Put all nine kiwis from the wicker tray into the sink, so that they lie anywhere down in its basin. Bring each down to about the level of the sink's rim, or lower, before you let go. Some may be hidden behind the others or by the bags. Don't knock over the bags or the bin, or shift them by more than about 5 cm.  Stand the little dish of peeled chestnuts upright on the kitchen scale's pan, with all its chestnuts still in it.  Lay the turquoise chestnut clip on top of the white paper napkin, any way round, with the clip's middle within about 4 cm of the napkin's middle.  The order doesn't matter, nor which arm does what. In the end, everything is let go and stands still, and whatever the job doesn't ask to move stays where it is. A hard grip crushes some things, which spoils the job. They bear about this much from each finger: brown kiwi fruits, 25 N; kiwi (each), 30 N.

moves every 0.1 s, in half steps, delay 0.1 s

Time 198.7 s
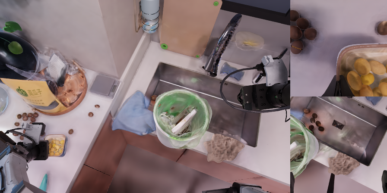C563 R577631319496589546599497513098 L393690296492590543600508501003

L557458562
L534466544499492502498
L525458551502490505498
L525456562503490508498
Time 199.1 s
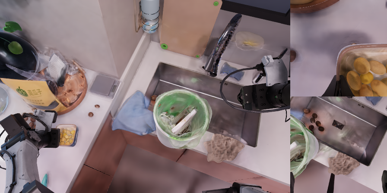C563 R577631319496589546599497513098 L403688304496591541600506498003

L531454573503490508498
L525462560504492506498
L521472560503486503498
L521476565503484503498
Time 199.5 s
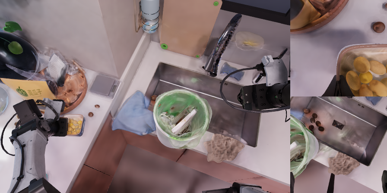C563 R577631319496589546599497513098 L410684314494591542600507498003

L525474581502482505498
L522472569506486507498
L515472569506482507498
L512474572506478507498
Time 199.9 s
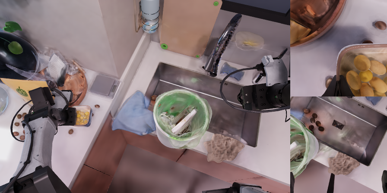C563 R577631319496589546599497513098 L416684323493591540600507501003

L513476590506476507498
L513476574506482507498
L514478572507480505498
L511480575506476507498
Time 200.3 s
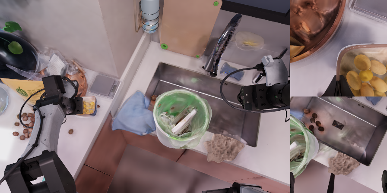C563 R577631319496589546599497513098 L420684334491592539599507507003

L513480591506472507498
L509480573508478507498
L510482571507476505498
L506484569506472507498
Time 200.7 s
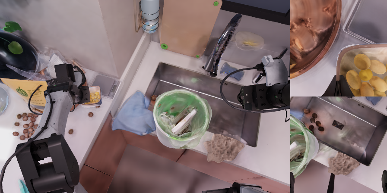C563 R577631319496589546599497513098 L424686345487592538599507515003

L506482582506472507498
L504484571506474507498
L508484555504478506498
L502484544504478506498
